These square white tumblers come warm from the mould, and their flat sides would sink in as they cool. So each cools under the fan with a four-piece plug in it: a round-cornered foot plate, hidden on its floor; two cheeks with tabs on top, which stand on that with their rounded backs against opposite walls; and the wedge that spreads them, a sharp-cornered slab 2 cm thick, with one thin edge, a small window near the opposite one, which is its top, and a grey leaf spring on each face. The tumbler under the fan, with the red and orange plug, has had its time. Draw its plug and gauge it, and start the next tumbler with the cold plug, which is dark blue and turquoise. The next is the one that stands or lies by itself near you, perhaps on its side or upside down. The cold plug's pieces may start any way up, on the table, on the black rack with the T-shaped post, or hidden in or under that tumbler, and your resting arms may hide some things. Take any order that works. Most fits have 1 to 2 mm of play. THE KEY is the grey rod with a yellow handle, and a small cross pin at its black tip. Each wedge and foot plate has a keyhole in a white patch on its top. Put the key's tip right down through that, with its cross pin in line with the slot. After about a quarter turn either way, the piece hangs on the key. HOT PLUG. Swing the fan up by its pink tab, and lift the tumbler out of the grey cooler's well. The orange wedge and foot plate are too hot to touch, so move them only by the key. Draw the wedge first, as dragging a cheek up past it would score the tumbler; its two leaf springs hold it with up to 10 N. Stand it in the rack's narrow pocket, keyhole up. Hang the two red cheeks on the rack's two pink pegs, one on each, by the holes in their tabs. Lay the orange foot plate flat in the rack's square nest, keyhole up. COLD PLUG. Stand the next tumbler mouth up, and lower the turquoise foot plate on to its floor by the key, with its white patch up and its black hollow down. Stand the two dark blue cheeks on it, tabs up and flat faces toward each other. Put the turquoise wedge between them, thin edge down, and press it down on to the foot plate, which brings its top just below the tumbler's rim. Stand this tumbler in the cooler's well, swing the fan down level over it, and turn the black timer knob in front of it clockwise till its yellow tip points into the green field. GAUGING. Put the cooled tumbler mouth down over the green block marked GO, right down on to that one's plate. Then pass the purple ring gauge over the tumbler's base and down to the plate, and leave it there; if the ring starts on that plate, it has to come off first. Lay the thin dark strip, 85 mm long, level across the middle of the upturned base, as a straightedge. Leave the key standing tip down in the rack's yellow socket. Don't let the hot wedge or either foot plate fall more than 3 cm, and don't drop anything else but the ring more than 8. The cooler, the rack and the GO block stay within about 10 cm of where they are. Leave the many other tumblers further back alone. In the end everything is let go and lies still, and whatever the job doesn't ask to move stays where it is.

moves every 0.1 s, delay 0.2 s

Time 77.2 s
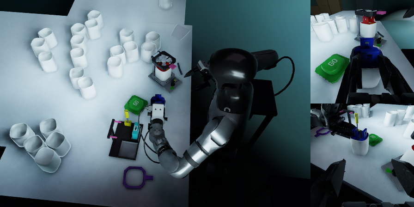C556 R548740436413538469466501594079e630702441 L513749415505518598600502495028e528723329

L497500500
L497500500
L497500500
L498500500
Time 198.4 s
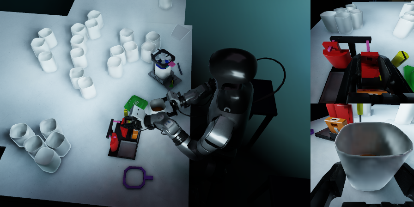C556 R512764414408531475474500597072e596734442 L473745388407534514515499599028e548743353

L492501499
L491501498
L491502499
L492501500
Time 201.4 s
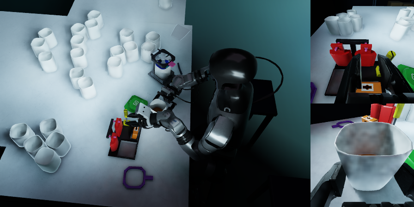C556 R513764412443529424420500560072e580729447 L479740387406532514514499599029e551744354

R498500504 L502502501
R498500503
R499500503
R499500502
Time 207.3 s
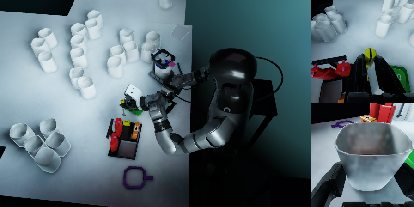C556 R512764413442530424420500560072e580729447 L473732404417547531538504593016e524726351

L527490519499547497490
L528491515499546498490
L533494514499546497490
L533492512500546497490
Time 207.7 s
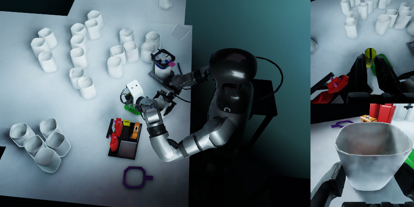C556 R512764413442530424420500560072e580729447 L481727411449549570582504557016e520717341

L536493509500545498490
L537493507500545498490
L538495504500543499490
L537497502500540499490
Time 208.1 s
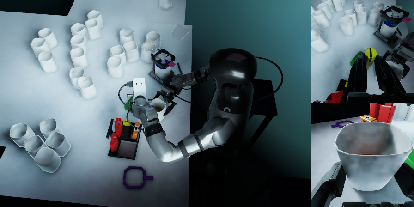C556 R512764413442530424420500560072e580729447 L496725416502551586600502496016e518708338

L536500501500534499490
L532501500501529498490
L526501499501522498490
L522501499502517499490
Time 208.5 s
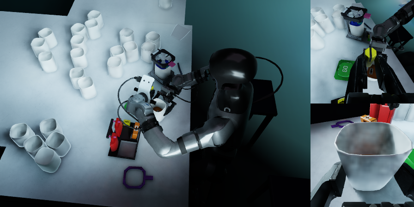C556 R512764413442530424420500560072e580729447 L508725416536552578590502457016e516706341

L511512500502509500490
L504523501502504499490
L499533501
L496534501
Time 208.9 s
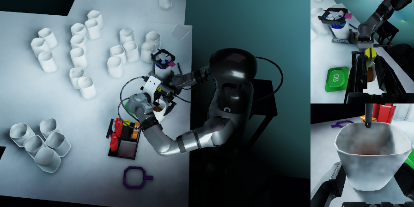C556 R512764413442530424420500560072e580729447 L515729416550552569580502440016e517709344

L496527502
L495520502
L495509502
L496501502
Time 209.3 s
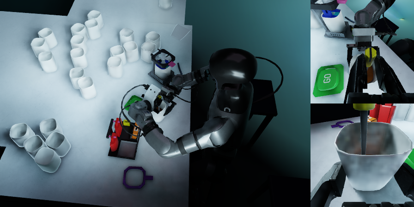C556 R512764413442530424420500560072e580729447 L516743415552552568579501439016e518715345

L497497502
L498496502
L498496502
L498496502
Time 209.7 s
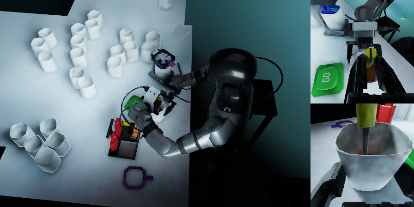C556 R512764413442530424420500560072e580729447 L515744416551552568579501439016e519716345

L498496501
L498497501
L499498501
hold
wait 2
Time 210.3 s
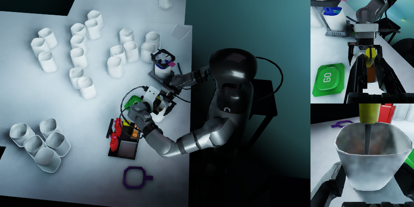C556 R512764413442530424420500560072e580729447 L515743416551551569580501440016e519716345

hold
L498502500
L496504500501501499490
L497507500
L498508499
L499509499
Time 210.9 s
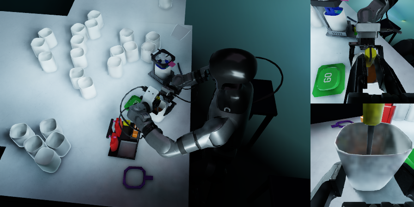C556 R512764413442530424420500560072e580729447 L514744416552549570580501440016e519716346

L500509499
L501510499
L501511499
L501508499
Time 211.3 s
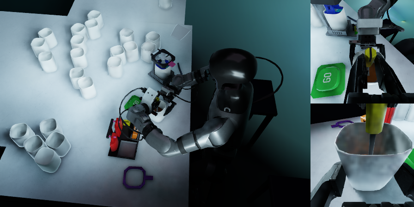C556 R512764413442530424420500560072e580729447 L513746416552548571580501440016e519717347

L501505499
L501503499
L501503499
L501503499
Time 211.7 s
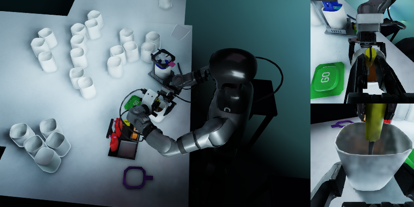C556 R512764413442530424420500560072e580729447 L513748416552549570580501440016e520718347

L501503499
L501502499
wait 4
R500499500500505500490 L500499500500497500490
R500499500500509500490 L500499500500493500490
R500498499500516500490 L499498500500486500490
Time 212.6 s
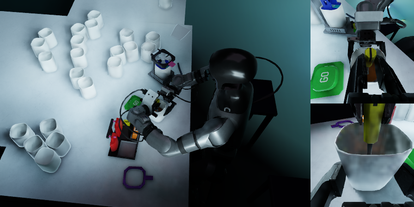C556 R512764413442530424421500561072e581729447 L514748416552550570580501440016e520718347

R500498497499521500490 L499498501500481499490
R500497497499524500490 L499497501500479499490
R499497498500525500490 L498497502500478499490
R499498498500525500490 L498497502501478499490
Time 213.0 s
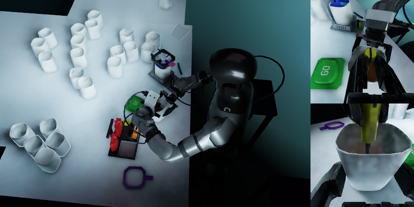C556 R512764414428530438435501576072e587730447 L514749416539550577589501454016e521719341

R499498498500526501490 L497497502501478500490
R499498497500526501490 L497497501501478500490
R500498496500525501490 L497497500500478500490
R501499495500519501490 L497497500500478500490
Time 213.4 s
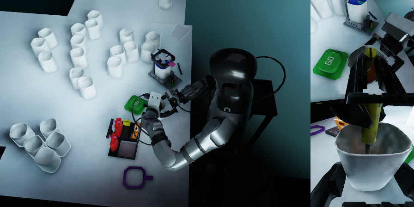C556 R512764415410530468466500594072e594733443 L513749416515549586598501482016e524721335

R501499496500515500490 L497497500500479500490
R502499496500507500490 L498497500501479500490
R502499495 L498498499501479500490
R502499495 L499498499500482500490
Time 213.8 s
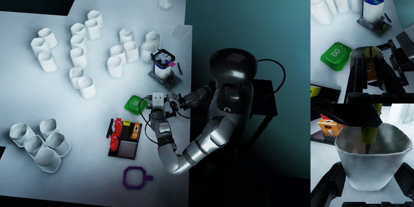C556 R511764415406530486485500599072e596736439 L512748416495550587600501505016e527724333

R502500495 L499498499500486500490
R502500495 L499498499500493500490
R502499495 L499499499500497500490
R502500495
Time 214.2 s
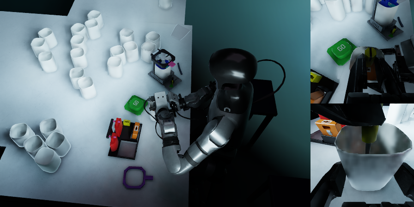C556 R511764415405530488487499599072e596736438 L511748416478549584597501525016e529727333

R502499495
R501500497
R501500498
hold
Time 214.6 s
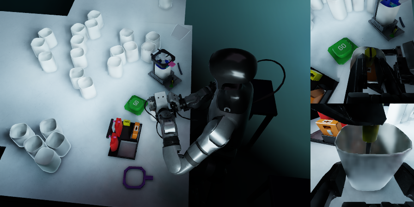C556 R512764414405530488487499599072e597736438 L511748416477550584596501526016e530728333

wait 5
L501494500
L501487500
L501478500
L500471500
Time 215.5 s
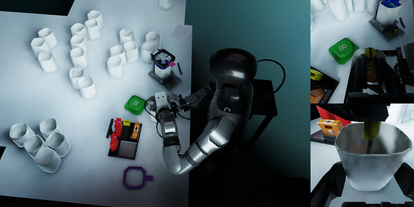C556 R512764414405530487487500599072e597736438 L512747416476550583596501527016e529727334

L500470500
L500470499
L500470499
L501470499
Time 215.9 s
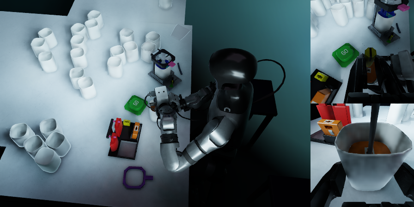C556 R512764414405530487487500599072e597736438 L512738416476549584596501527016e526724335

L500471499
L500472500
L496478494
L492484488500500499490
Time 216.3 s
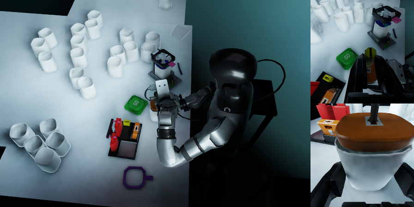C556 R512764414405530487487500599072e597736438 L512726416476549584597502526016e522719337

L488488484501501500490
L488486485
L484485481503502502490
L481485477505503502490
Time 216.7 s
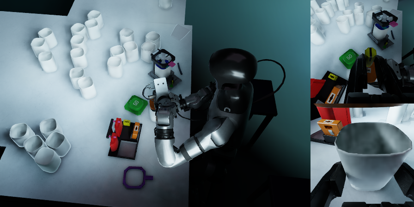C556 R512764414405530487487500599072e597736438 L510722412478549585597501524016e521715335

L475485470507505504490
L474484467508507506490
L470487461509508509490
L469490458510509510490
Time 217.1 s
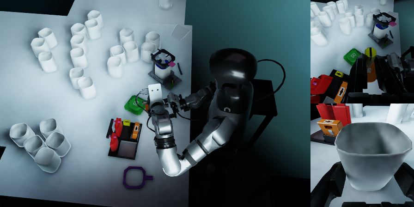C556 R512764414405530487487500599072e597736438 L505719404483545588598501518016e525713326

L470497452507509507490
L472501449505509503490
L475507445494506496490
L478510443486503491490
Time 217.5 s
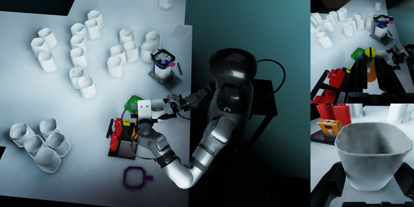C556 R512764414405530487487500599072e597736438 L496719389491536593600504508016e533712316

L478517448481501495490
L478523454482502499490
L480531470491502502490
L481535482499501501490
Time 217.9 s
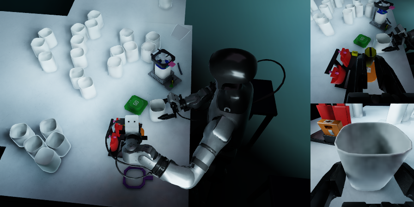C556 R512764414405530487487500599072e597736438 L489723372499549587600499502016e533708315

L484534495504501500490
L483529500504501501490
L484522503
L486519504
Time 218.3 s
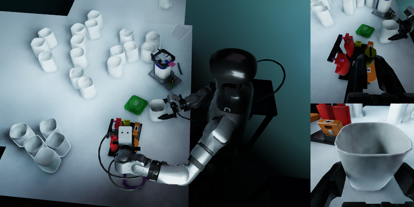C556 R512764414405530487487500599072e597736438 L483735368501550587600500499016e530712320

L491516501
L496515498
L499508496
L499502497
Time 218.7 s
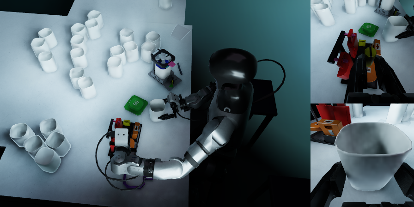C556 R512764414405530487487500599072e597736438 L479742371501548587600501499016e526716326

L499500497
L499500497
L499499498
L499498499
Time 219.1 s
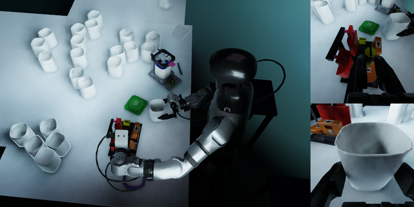C556 R512764414405530487487500599072e597736438 L479744370500549587600501499016e526716326

L499498499
L499498499
L499498499
hold
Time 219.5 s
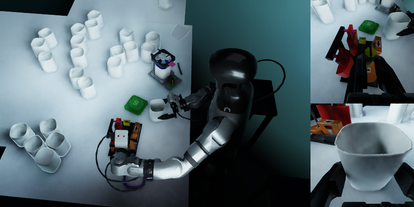C556 R512764414405530487487500599072e597736438 L479744370501549587600501499016e526716326

hold
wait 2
L500505500501498500490
L501511499502496500490
L501514500502497500490
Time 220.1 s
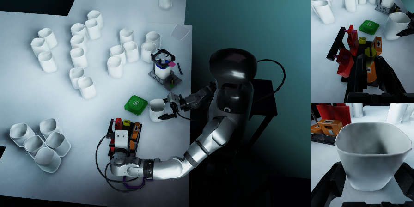C556 R512764414405530487487500599072e597736438 L479743370501549587600501499016e526717326

L500512502
L499510502
L499509500
L500506500
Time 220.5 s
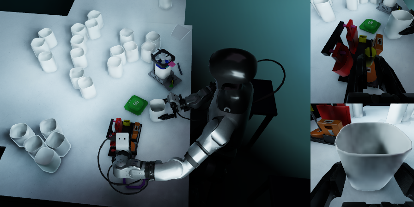C556 R512764414405530487487500599072e597736438 L479747369498547588600501502016e527718327

L501504501
L502503501
L502503502
L502503502
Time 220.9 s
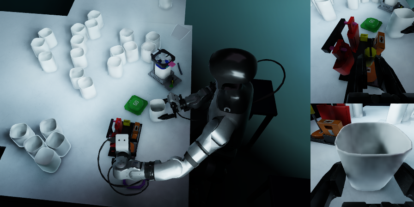C556 R512764414405530487487500599072e597736438 L478748369497547588600501503016e526719327

L501503501
L501502501
hold
hold
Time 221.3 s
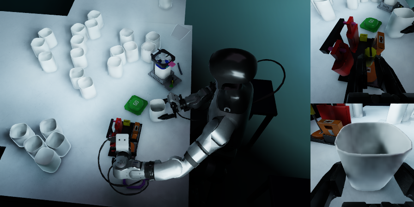C556 R512764414405530487487500599072e597736438 L479749370498547588600501502016e527719327

hold
L499501500499497500490
L498501501499493499490
L497499500500487500490
L496498500501481500490
L497498500501478500490
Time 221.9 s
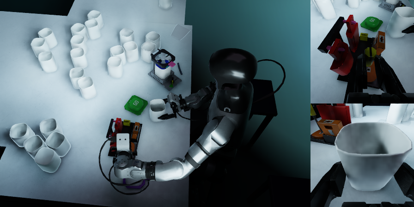C556 R512764414405530487487500599072e597736438 L479749370494548587600501506016e528719325

L496498500500477500490
L496498500500477500490
L497498500500477500490
L497498499501476500490
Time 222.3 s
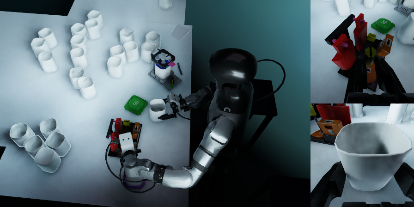C556 R512764414405530487487500599072e597736438 L478749370470548583594501533016e536720318

L497498498501477500490
L497498497500477499490
L497498497500477500490
L498498497500477500490
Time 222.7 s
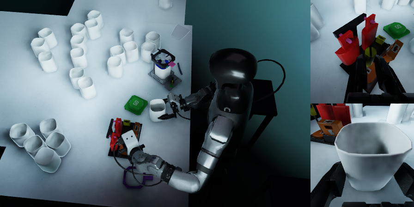C556 R512764414405530487487500599072e597736438 L477749370452548573584501555016e541721315

L498498496500477500490
L498498496500477500490
L498498496500477500490
L499499496500477500490
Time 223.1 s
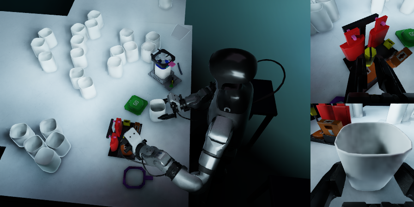C556 R512764414405530487487500599072e597736438 L477749369434548558566500575016e544725316

L499499496500477501490
L499499496499478501490
L499499496499478501490e499514517
L499499496499478500490
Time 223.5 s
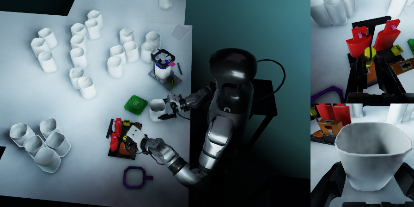C556 R512764414405530487487500599072e597736438 L477749369421548538543500590016e545731321

L500499497500478500490
L501499498500482500490
L501499498499486501490
L501499498499492501490
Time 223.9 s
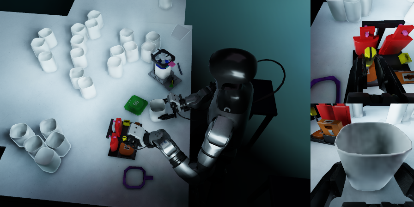C556 R512764414405530487487500599072e597736438 L476749368414548516519499598016e545736327

L501500499499496501490
hold
hold
hold
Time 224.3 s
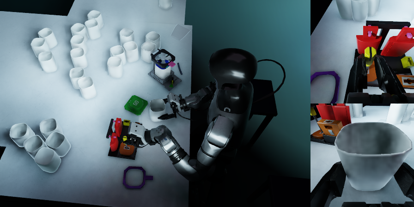C556 R512764414405530487487500599071e597736438 L477749368413549508510500600016e545738331

hold
hold
hold
hold
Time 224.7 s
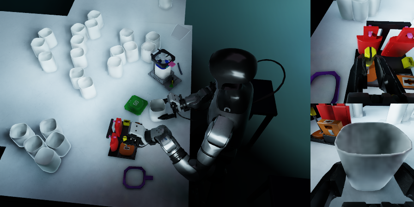C556 R512764414405530487487500599071e597736438 L477749368413548508509500600016e545738331

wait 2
L499495501500503499490
L499491501500505498490
L499487500500505498490
L499485500
